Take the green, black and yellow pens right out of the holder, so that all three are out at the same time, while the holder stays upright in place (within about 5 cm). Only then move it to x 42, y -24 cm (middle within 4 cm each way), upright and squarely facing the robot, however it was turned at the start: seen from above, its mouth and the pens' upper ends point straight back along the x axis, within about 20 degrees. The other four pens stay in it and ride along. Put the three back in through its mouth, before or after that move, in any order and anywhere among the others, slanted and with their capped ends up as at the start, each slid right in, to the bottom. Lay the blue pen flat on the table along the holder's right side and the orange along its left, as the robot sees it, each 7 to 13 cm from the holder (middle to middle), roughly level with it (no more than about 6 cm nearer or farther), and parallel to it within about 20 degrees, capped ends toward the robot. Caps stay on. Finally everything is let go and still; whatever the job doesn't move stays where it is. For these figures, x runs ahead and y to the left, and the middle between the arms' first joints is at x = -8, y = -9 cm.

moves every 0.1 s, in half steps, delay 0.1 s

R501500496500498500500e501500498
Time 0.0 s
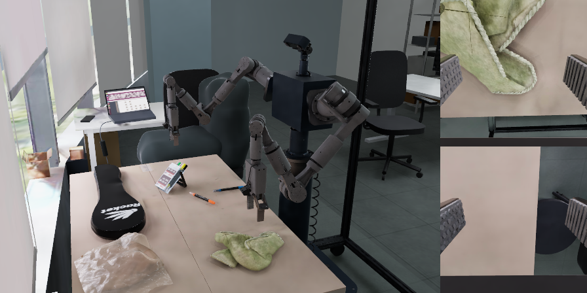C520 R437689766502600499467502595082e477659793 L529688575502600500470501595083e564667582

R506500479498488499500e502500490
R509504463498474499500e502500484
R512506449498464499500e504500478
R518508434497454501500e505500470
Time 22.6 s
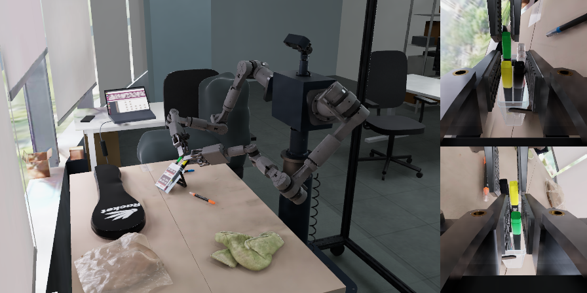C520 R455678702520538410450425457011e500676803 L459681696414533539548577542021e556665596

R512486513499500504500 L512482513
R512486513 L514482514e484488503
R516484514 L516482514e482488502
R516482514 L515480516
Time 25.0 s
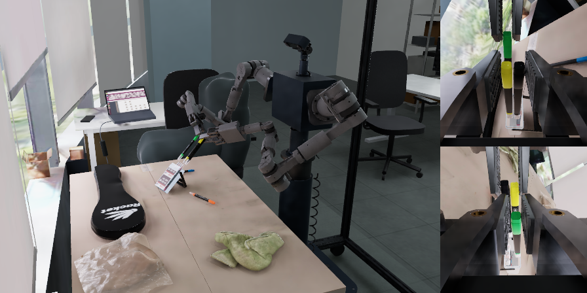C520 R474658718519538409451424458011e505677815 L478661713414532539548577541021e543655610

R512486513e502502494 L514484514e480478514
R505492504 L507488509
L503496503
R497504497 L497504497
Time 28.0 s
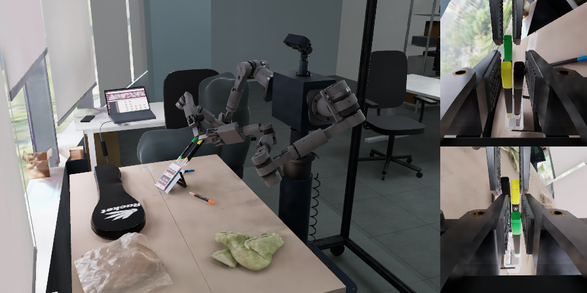C520 R471661716519538410451424458011e505678809 L476662711414532540548577541021e537647606

R494520487 L487518484
R487518484 L485518484
R484518486 L482518485
R489512490 L487514489
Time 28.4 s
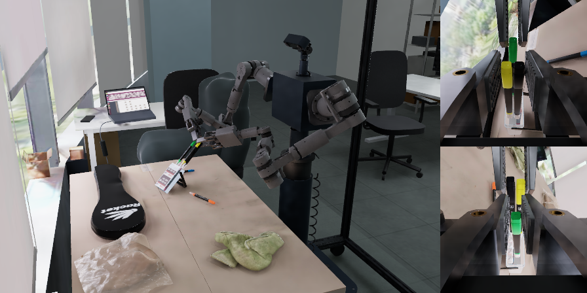C520 R469665714519538410451424457011e506679807 L473666709414532540548577541021e538648603

R489512490 L488514487
R484516486 L484518486
R484518486 L483520483
R489512490 L487514489
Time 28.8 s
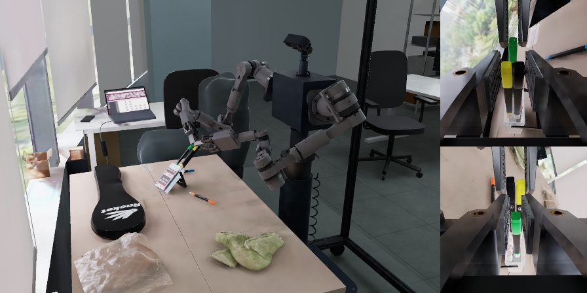C520 R466669711519538410451424457011e506679806 L470669706414532540548577542021e539648599

R489512490 L487514489
R486516486 L484516486
R484518486 L483518483
R487512489 L488514487
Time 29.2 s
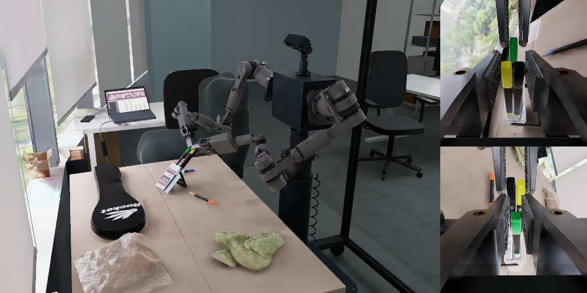C520 R463671709519538410451424457011e505678804 L467672704414532540548577542021e539648597

R487512489 L488514487
R486516486 L486518486
R484518486 L483520483
R489512490 L488514487
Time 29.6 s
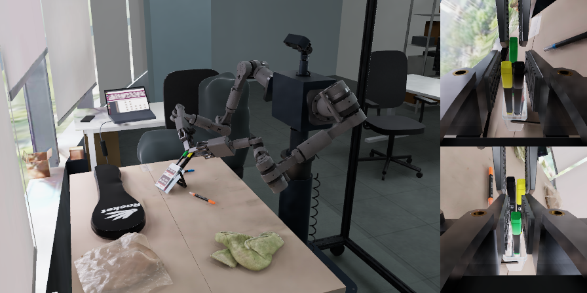C520 R460675706519538410451424457011e504678802 L464676701414532540548577542021e540648594

R489510490 L490512488
R487514489 L488514487
R487514489 L487516484
R487512489 L488514487
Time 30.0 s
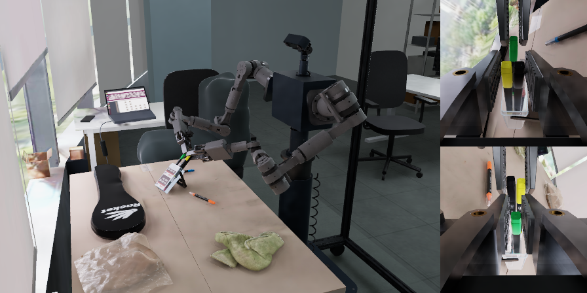C520 R457678704519538410451424457011e503677801 L461678698414532540548577542021e541649592

R492508493 L493510491
R494506493 L495508492
R492508493 L493508491
R493510491 L491510488
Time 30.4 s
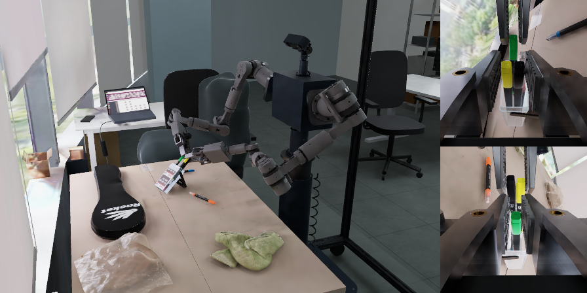C520 R456680702519538410451424457011e502677800 L460680696414532540548577542021e542649590

R492508493 L493508491
R494506493 L495508492
R494506493 L496508494
R493506495 L496506494
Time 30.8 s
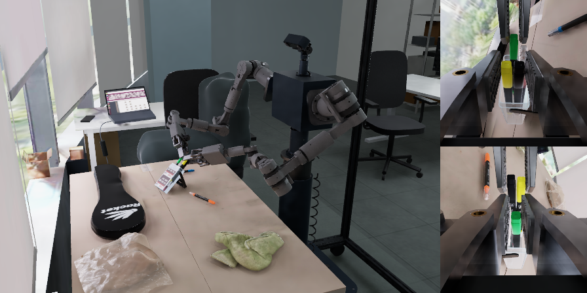C520 R454681701519538410451424457011e501677799 L459682695414532540548577542021e542649589

R495506496 L496506494
R497504497 L495504496
R496502499 L495504496
R498504499 L497504497
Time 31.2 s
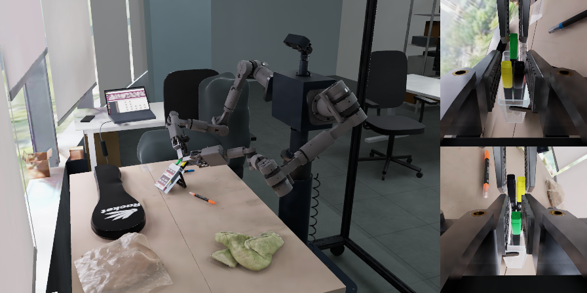C520 R453682700520538410451424457011e501676798 L458683694414532540548577542021e543649589

R499504497 L497504497
R499504497 L497504497
R498504499 L497504497
R498504499 L497504497
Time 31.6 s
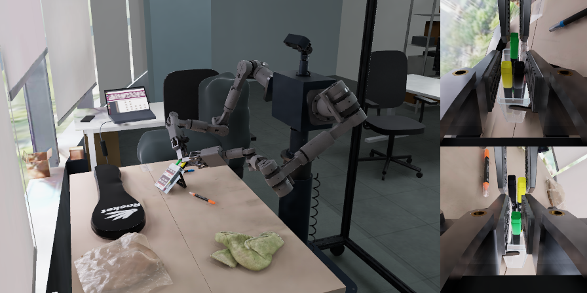C520 R453683700519538410451424458011e501676798 L457683693414532540548577542021e543649588

R498504499 L497504497
R499504497 L497504497
hold
R500500500500500500512
